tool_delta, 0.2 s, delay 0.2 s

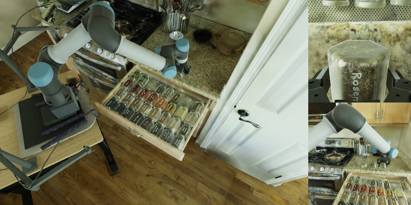R 183 979 876, 9 99 15, -84 -1 54, 62. Camera 1017, -1 84 53, 100 1 0

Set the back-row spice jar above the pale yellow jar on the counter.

R498497501501499500523
